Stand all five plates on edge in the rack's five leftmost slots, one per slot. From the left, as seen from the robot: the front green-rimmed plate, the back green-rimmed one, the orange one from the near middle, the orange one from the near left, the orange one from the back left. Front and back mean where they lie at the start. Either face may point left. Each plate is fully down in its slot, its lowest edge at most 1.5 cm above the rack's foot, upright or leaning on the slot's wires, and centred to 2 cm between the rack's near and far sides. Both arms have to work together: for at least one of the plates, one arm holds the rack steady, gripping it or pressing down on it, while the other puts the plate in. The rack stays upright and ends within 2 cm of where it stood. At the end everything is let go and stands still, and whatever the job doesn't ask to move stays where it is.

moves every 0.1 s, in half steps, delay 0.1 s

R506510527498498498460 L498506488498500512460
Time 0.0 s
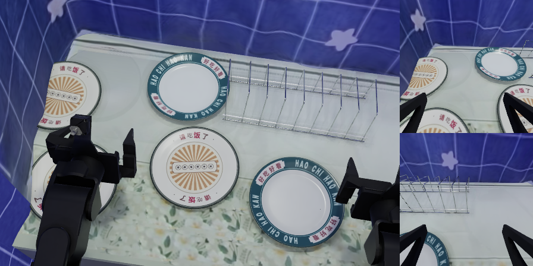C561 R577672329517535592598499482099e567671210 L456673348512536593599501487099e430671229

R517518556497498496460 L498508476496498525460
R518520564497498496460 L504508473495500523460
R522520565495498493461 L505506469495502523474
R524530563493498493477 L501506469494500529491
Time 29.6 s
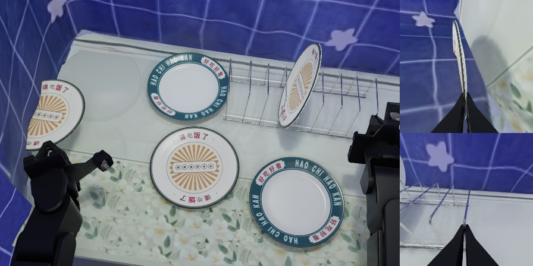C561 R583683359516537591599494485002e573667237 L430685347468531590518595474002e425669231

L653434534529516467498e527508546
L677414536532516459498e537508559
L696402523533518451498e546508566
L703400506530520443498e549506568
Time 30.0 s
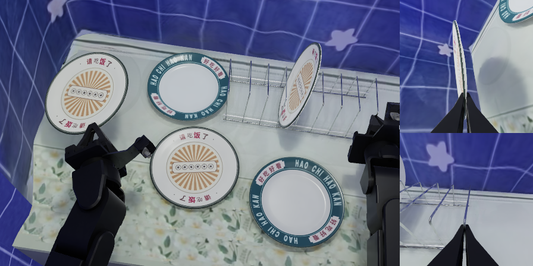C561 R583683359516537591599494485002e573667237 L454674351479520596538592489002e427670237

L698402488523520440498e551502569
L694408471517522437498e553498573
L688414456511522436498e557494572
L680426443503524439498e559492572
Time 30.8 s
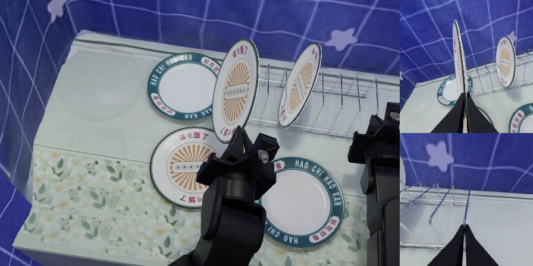C561 R583683359516537591599494485002e573667237 L520652332516523596594526478002e447668261

L611486419479524471498e552482547
L592488426482522476498e546482540
L573492436485520484498e540484535
L553492452490516489498e530486528
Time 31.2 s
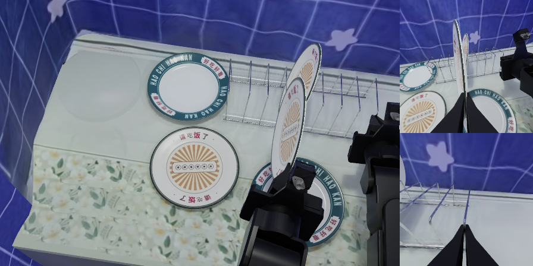C561 R583683359516537591599494485002e573667237 L536654317532535588593505464002e454666268

L538488472495510493498e523490519
L525484488501504496498e518492513
L518480497
L516484500
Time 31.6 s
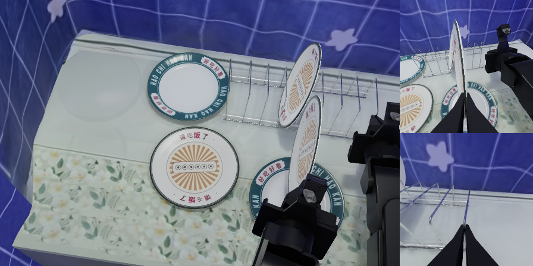C561 R583683359516537591599494485002e573667237 L539654313536538585592500461002e456665270

L514484502
L514484502
L514484502
L510488502
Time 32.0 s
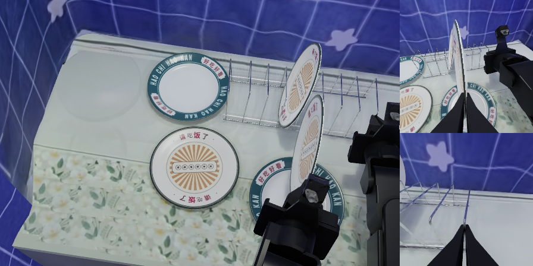C561 R583683359516537591599494485002e573667237 L540653313537537586592500461002e456664271

L506496501
hold
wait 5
L508510527
L517518556
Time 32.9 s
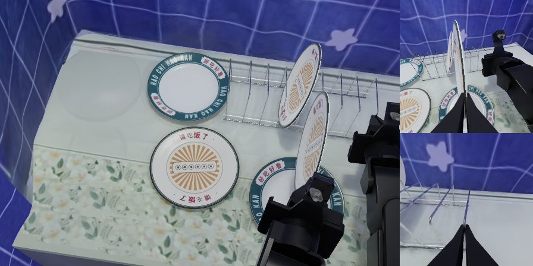C561 R583683359516537591599494485002e573667237 L542652314538535586592500460002e457663272

L513522563
L508520568
L512526567
L509524563
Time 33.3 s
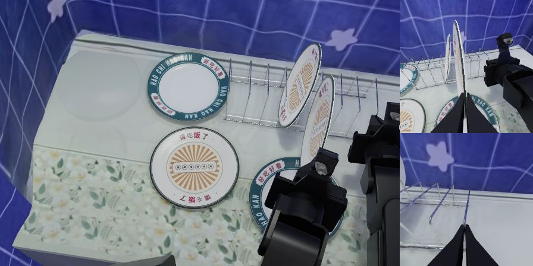C561 R583683359516537591599494485002e573667237 L546656326539535586591500459002e459660278

L506526564498494502498e508482527
L508534566e508482527
L505530560
L501532561
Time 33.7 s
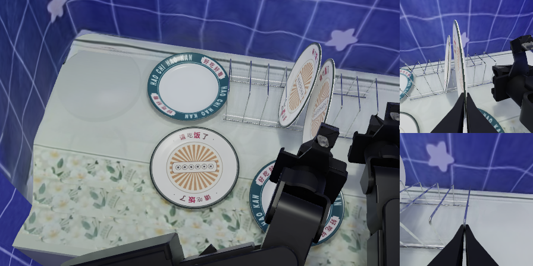C561 R583683359516537591599494485002e573667237 L548660336537534586592501460002e461658282

L506538564
L503532558
L500530553
L501530546
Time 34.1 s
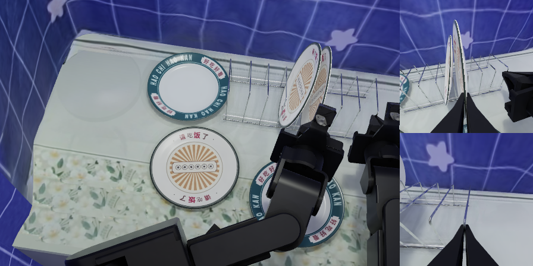C561 R583683359516537591599494485002e573667237 L550665348537534586592501460002e463655285

L500530542e507482521
L497522533e503484522
L498516525
L498522514
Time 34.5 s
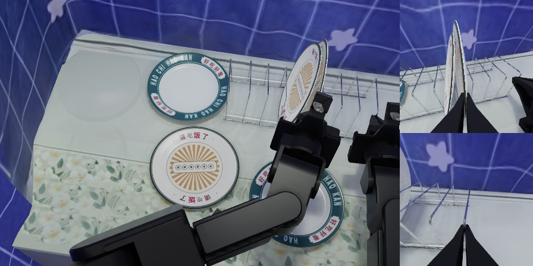C561 R583683359516537591599494485002e573667237 L551669354536534587592501461002e465653287

L498528510
L496522511
L495516509
L497516507e498492510
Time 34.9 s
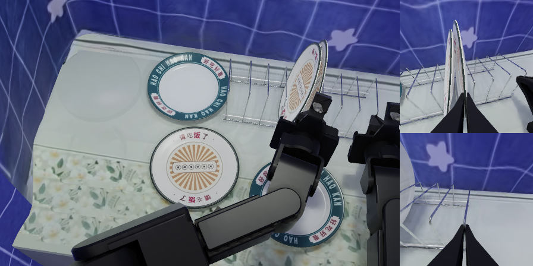C561 R583683359516537591599494485002e573667237 L551672356536535587592502461002e466652288

L499516504e498492510
L497516505
L492518503
L492516501
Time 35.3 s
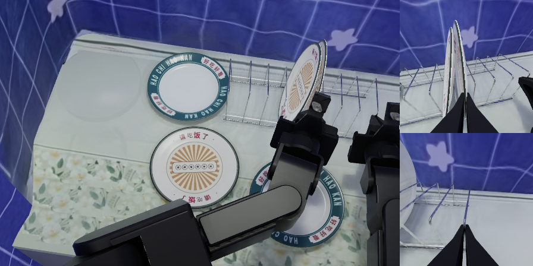C561 R583683359516537591599494485002e573667237 L552673357536534587592501461002e466651289

L494512499
L496510499
L496510499
L496510499
L494510499
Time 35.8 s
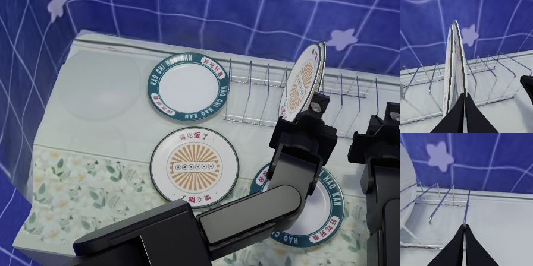C561 R583683359516537591599494485002e573667237 L552674357536534587592501461002e466651289

L496510499
L496508499
L496506499
L496506499
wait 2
L500500500500500500514
L500500500500500500514
L500500500500500500512
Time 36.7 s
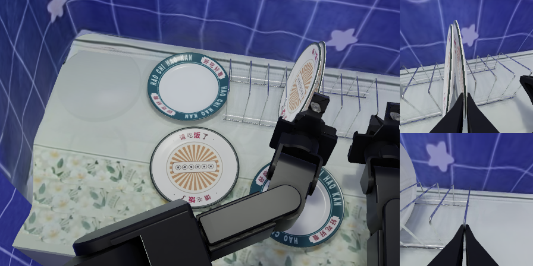C561 R583683359516537591599494485002e573667237 L552674357536535587592501461013e466651289

hold
hold
hold
hold
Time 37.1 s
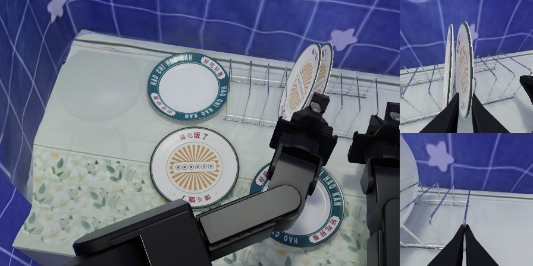C561 R583683359516537591599494485002e573667237 L552674357536535587592501461015e466652289

L491490477
L481482452
L481468430504504497523
L485474425501506496523
L492474432501506496514
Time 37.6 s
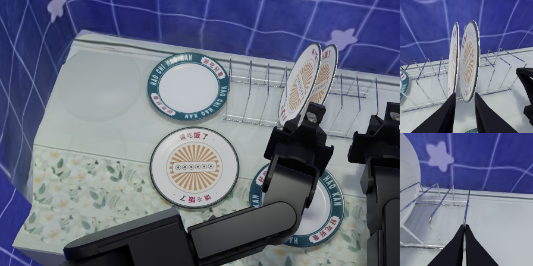C561 R583683359516537591599494485002e573667237 L547671348535536586593501462036e462654287

L498480460
L500456460
L491432453
L501436464503504495500
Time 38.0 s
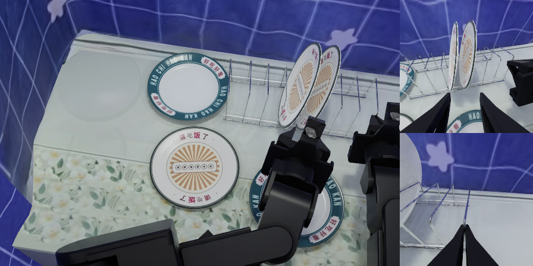C561 R583683359516537591599494485002e573667237 L545668341534538586593502463037e459655286

L508460485505504493500e497486519
L502480502
L504486499
L500488500
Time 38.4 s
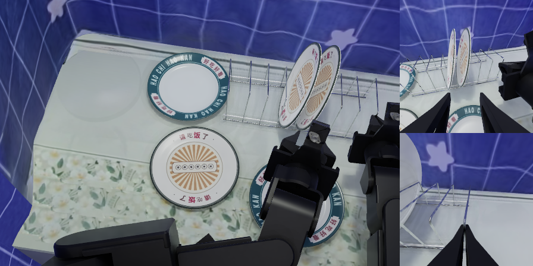C561 R583683359516537591599494485002e573667237 L546663337536537586592500462037e459653288

L500488500
L498492500
L498494502
L500496500
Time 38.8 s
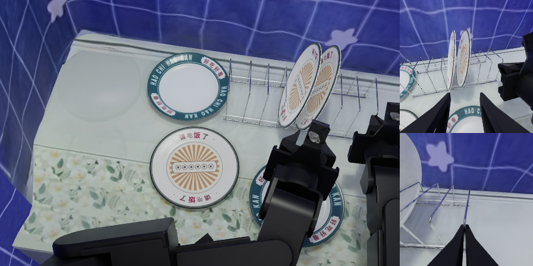C561 R583683359516537591599494485002e573667237 L546662337536536586592500461037e458653288

hold
hold
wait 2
L500498500502502502500e498500500
L500496498504502501500e495506493
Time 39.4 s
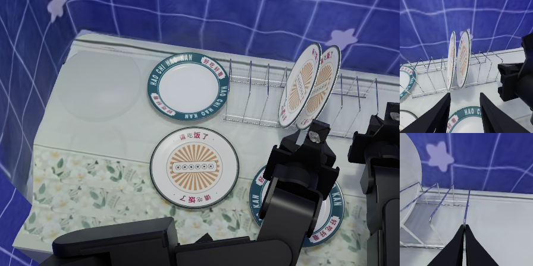C561 R583683359516537591599494485002e573667237 L546662337536536586592500461037e458653288

L495492497510504500500e489514483
L493492491512506502500e485524470
L482496489513504504500e479532457
L477506483513504506500e476540445
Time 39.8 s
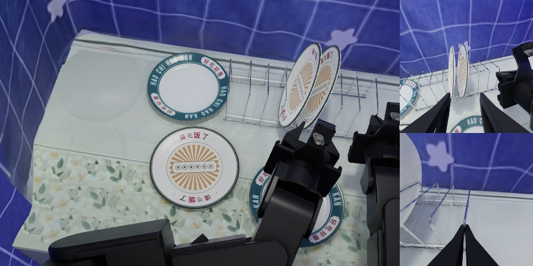C561 R583683359516537591599494485002e573667237 L546656337540525588590508457037e456656285

L475504482518504509500e472540437
L469504480518502515500e470542432
L462510477519502519500e468540424
L456518474520502523500e463540417
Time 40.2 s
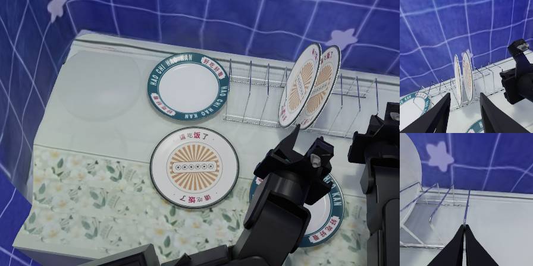C561 R583683359516537591599494485002e573667237 L543653334542514590586524456037e451662275

L447528473521500531500e460536411
L444540474518498538500e460532407
L441548472514498542500e461528405
L435558471511496547500e461522403
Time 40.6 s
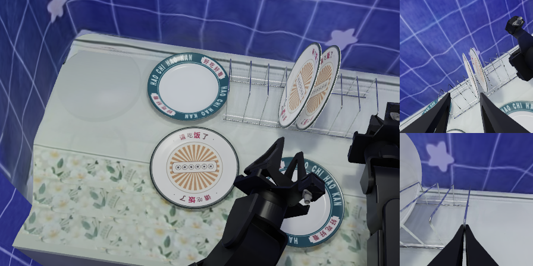C561 R583683359516537591599494485002e573667237 L534657329542508591575553461037e444668259

L427566471510494551500e461516403
L423574469506494554500e461510403
L419580470500492555500e463506404
L412580469498492553500e466500410
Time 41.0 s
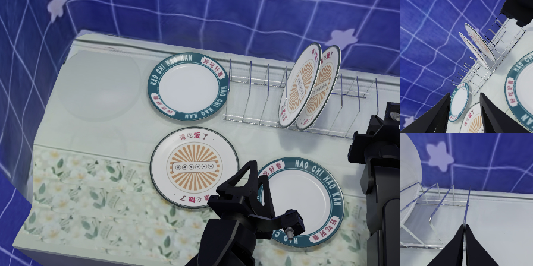C561 R583683359516537591599494485002e573667237 L522668324536514592549582469037e437671242

L410578469496492553500e467496416
L408574469494492552500e470492422
L414566468493492546500e475492431
L423556469491492538500e479490438
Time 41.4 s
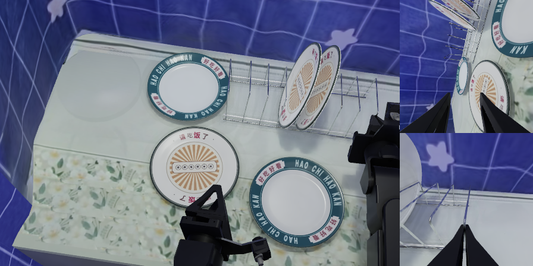C561 R583683359516537591599494485002e573667237 L504683318523527594511595470037e431671227

L433548474491492532500e482490450
L446536480494494525500e488492461
L465522485496496515500e492494473
L480514487497498505500e493496483
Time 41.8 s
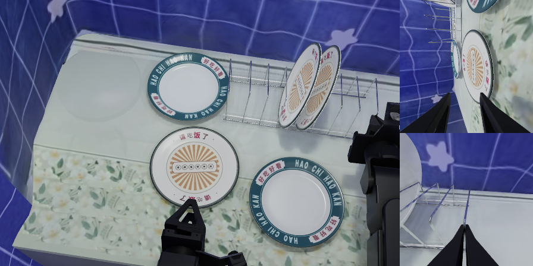C561 R583683359516537591599494485002e573667237 L495689315515533593496594468037e428670221

L488510490
L491510491
L491512491
L493512491
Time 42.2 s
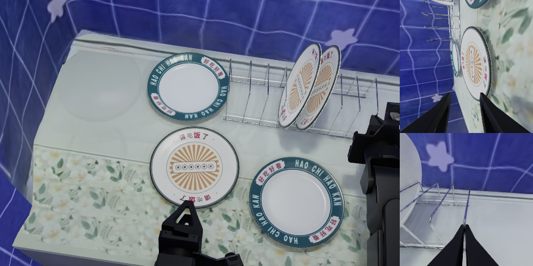C561 R583683359516537591599494485002e573667237 L494689315515533593496594467037e428669220

L495510493
L497506496
L498504498
hold
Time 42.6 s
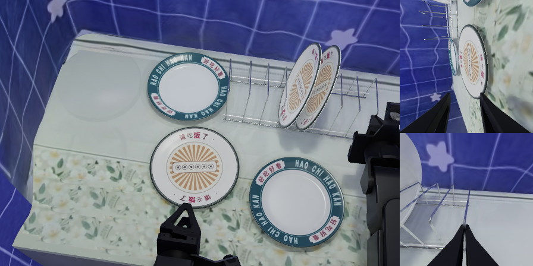C561 R583683359516537591599494485002e573667237 L493690314515534593496594466037e427669219

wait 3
L499522508
L496542515
L496544513
L498536510495498505500
L503516520
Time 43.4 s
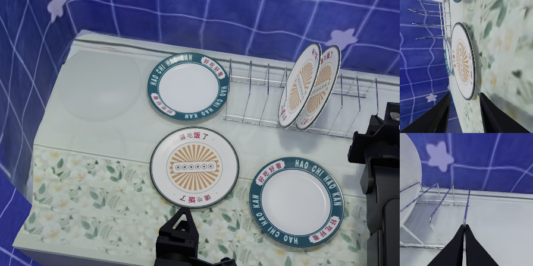C561 R583683359516537591599494485002e573667237 L492696314514535593495594465037e427669219

L506514525
L504514528
L506510529
L509504531
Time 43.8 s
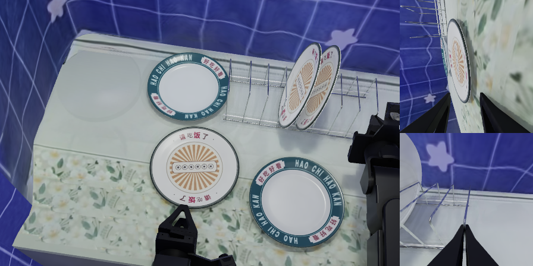C561 R583683359516537591599494485002e573667237 L492698317514535593494594466037e428670221

L509502531
L510502527
L512502525
L512502525
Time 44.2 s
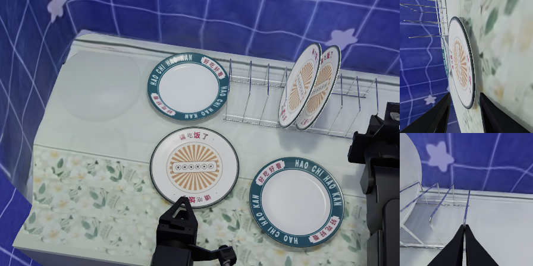C561 R583683359516537591599494485002e573667237 L492698321514534593494594466037e429670224

L510502525
L509502523
L509502517
L508502513
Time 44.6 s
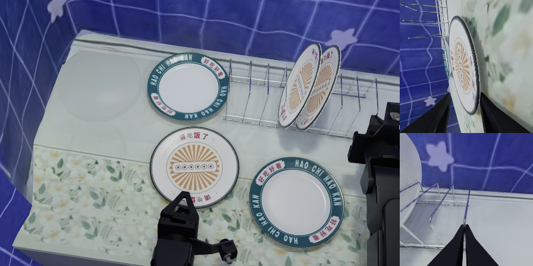C561 R583683359516537591599494485002e573667237 L492698323513534593494594466037e429670226

L507502509
L507502509
L507502507
L505502503
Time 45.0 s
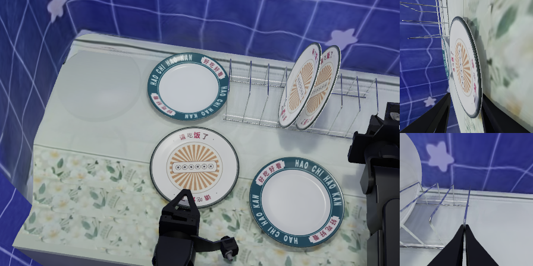C561 R583683359516537591599494485002e573667237 L493698324513534593495594466037e430671227

hold
hold
hold
L500502500500500500463
L502502500500500500463
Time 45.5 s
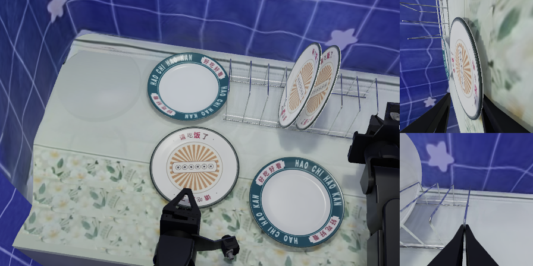C561 R583683359516537591599494485002e573667237 L493699324513535593495594466031e431671227

L502494500502500500477
L502494500
hold
hold
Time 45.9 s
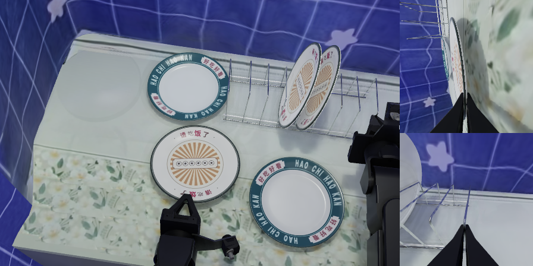C561 R583683359516537591599494485002e573667237 L493699325513534593495594466003e431671227

hold
L499476494
L498454488
L493434469
L490424447505500495498
L495444456505502495498
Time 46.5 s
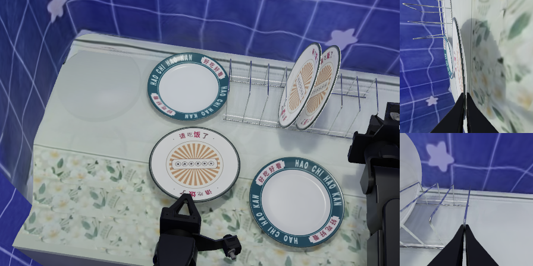C561 R583683359516537591599494485002e573667237 L493693321512537592494593464003e430671225

L498464484506502497498
L496480503
L497478505506500499498
L497478505508500499498
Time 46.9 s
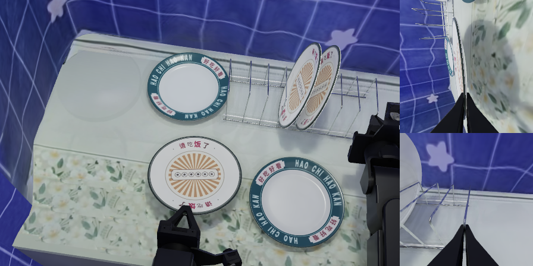C561 R583683359516537591599494485002e573667237 L493691316514538592495593462003e429670220

L497478505508500499498
L498486502
L498492502
L500494502
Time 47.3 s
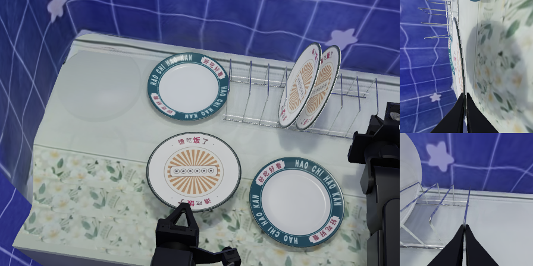C561 R583683359516537591599494485002e573667237 L493688317514535593495594465003e428670221

hold
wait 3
L505494503501500496498e501500504
L517478508504500487498e504502514
L537458515506500473498e508504527
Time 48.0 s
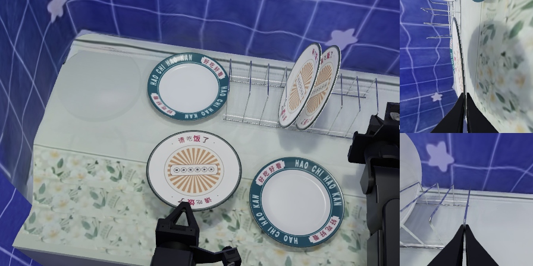C561 R583683359516537591599494485002e573667237 L494687317514533593498594467003e428670222

L554436522510500460498e514508542
L563418527513498452498e520508552
L568412524510498442498e525508561
L568408522505498437498e528506567
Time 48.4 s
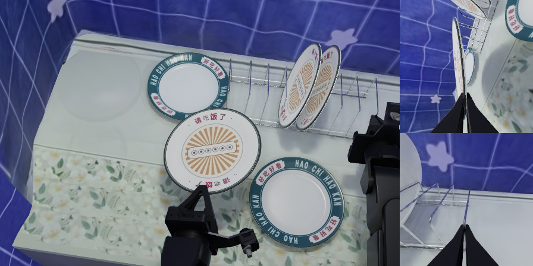C561 R583683359516537591599494485002e573667237 L504672322521520596532591474003e430671231

L564408521500496435498e531504572
L559412517496496430498e536500576
L559422513490498431498e536496576
L552440510483498438498e536494576
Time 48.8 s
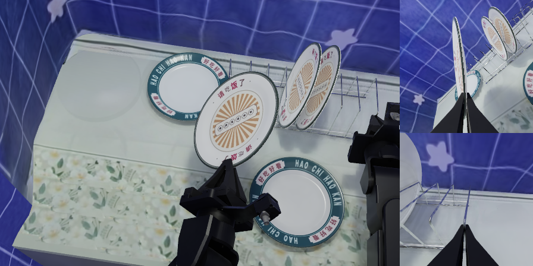C561 R583683359516537591599494485002e573667237 L513657326524514596572564473003e435670245

L550454507477498441498e537490573
L549468503474500445498e535486572
L550480499471502454498e534484566
L548490495472504464498e531484558
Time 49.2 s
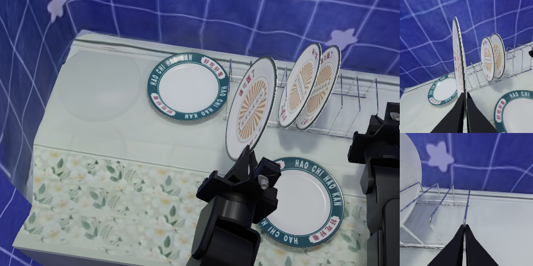C561 R583683359516537591599494485002e573667237 L520652327527524593591525467003e440668259

L543496492473504470498e530484550
L537500490476502477498e524486541
L531498491482502485498e523490531
L525496494488504490498e517494518
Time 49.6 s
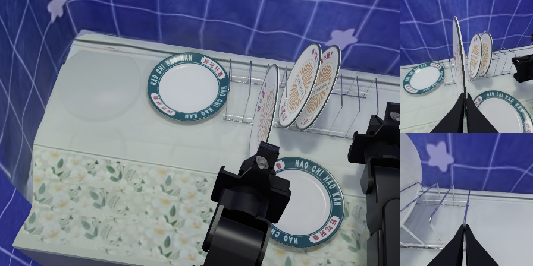C561 R583683359516537591599494485002e573667237 L525653326532535588594503465003e443666267

L518496497497504494498e511498506
L512496498
L510498499
L508498499
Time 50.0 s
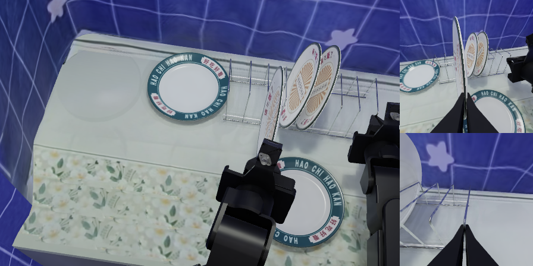C561 R583683359516537591599494485002e573667237 L526653326533536587593502464003e444665269

L508498499
L508496499
L506496499
L504498499
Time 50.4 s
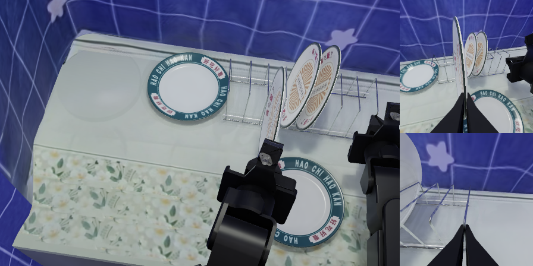C561 R583683359516537591599494485002e573667237 L527653325534536587593501463003e445665269

hold
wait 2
L508518523
L515536548
L511544557501496506498
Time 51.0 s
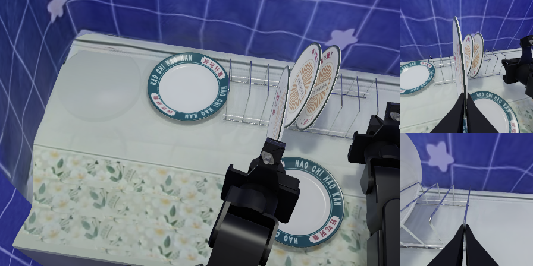C561 R583683359516537591599494485002e573667237 L530654328537534586592498461003e445665270

L504546564499494506498
L506544566497496505498
L501536563499494504498
L500536567499496504498
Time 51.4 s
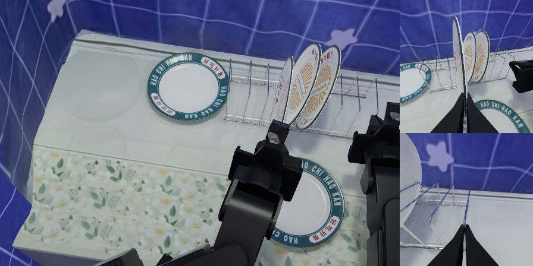C561 R583683359516537591599494485002e573667237 L532660339535535587593499462003e448663274

L502542568
L496538565499494506498
L495538559499494504498
L501538548
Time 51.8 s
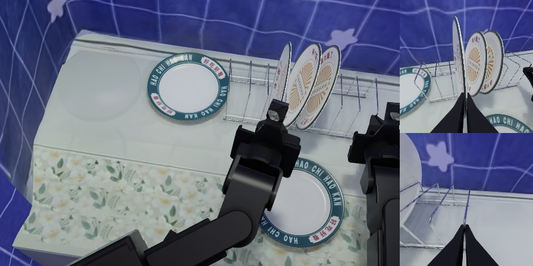C561 R583683359516537591599494485002e573667237 L534666350536534587593499462003e450661278

L497536545
L493528537
L492526529e503490518
L495526521e500490514
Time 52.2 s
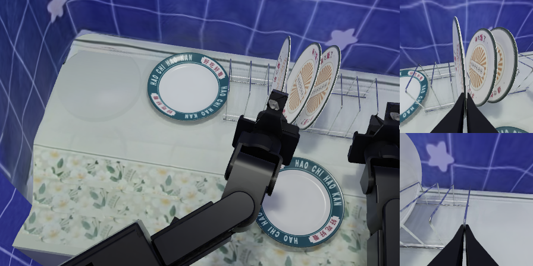C561 R583683359516537591599494485002e573667237 L535670356535535587593499463003e452659280

L494526517
L492528513
L493524509
L495520509
